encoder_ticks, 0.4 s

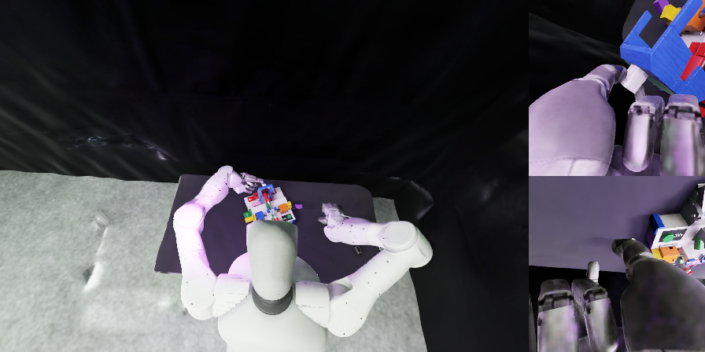R joints 136 -43 -75 116 -60 -27 -39, 449 -253 145, 17 9 -98, -91 39 -12, 30, tips -40 -75 200, -36 -111 197, -18 -75 99, 1 -78 91, 19 -87 80. L joints 89 -29 -9 51 8 21 -39, 589 62 181, -12 -97 -22, 33 17 -93, 17, tips -41 83 195, -40 109 195, -17 75 101, 3 76 93, 21 82 84. Camera -86 36 1324, 53 2 -85, 8 -100 2
3596,1564,1200,3371,1370,1742,1605,30,-40,-75,200,-36,-111,197,-18,-75,99,1,-78,91,19,-87,80,3059,1717,1940,2624,2140,2290,1600,17,-41,83,195,-40,109,195,-17,75,101,3,76,93,21,82,84

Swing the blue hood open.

3631,1588,1131,3394,1420,1682,1616,32,-40,-75,199,-36,-111,197,-18,-75,99,1,-78,91,19,-87,80,3088,1757,1857,2558,2217,2343,1600,13,-41,82,195,-40,109,195,-17,75,101,3,76,93,21,82,84
